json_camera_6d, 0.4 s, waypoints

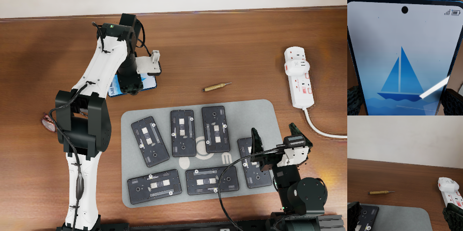R 254 41 740, -13 -90 42, 99 -15 -1, 88. L -134 -110 936, 0 33 94, 22 92 -32, 76. Camera 886, -1 -34 -94
{"right": {"position": [0.254, 0.041, 0.740], "rotation": [-0.073, -0.416, -0.907, 0.989, -0.146, -0.012], "gripper": 0.088}, "left": {"position": [-0.134, -0.110, 0.936], "rotation": [0.976, -0.208, 0.072, 0.220, 0.920, -0.325], "gripper": 0.076}}

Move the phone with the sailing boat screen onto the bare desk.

{"right": {"position": [0.254, 0.041, 0.740], "rotation": [-0.073, -0.415, -0.907, 0.989, -0.146, -0.012], "gripper": 0.088}, "left": {"position": [-0.138, -0.102, 0.946], "rotation": [0.975, -0.205, 0.082, 0.221, 0.911, -0.348], "gripper": 0.072}}
